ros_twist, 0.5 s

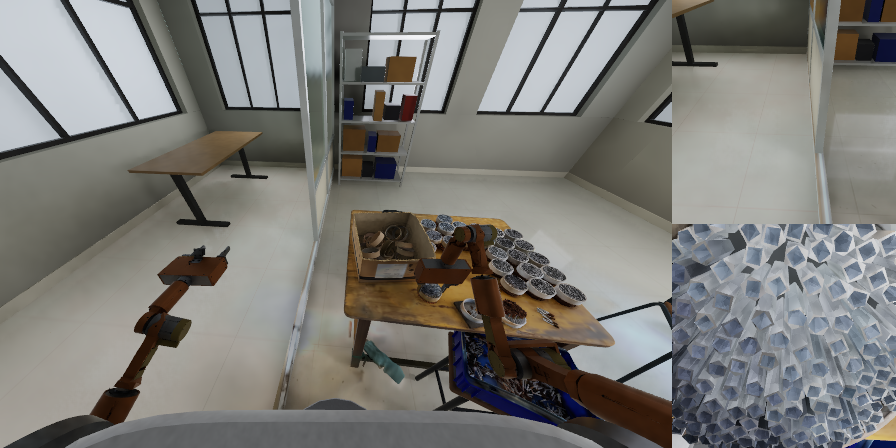R 514 -365 70, -1 0 -100, -3 -100 0, 81. L 590 446 205, 99 -2 -16, -2 -100 -1, 84. Base. Camera 116 0 719, 77 0 -64, 0 -100 0

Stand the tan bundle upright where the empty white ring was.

right_twist: {linear: {x: -0.021, y: 0.229, z: -0.014}, angular: {x: 0.01, y: 0.00, z: 0.12}}
right_gripper: {position: 0.069}
left_twist: {linear: {x: 0.000, y: 0.000, z: 0.000}, angular: {x: 0.00, y: 0.00, z: 0.00}}
left_gripper: {position: 0.084}
cmd_vel: {linear: {x: 0.000, y: 0.000}, angular: {z: 0.000}}
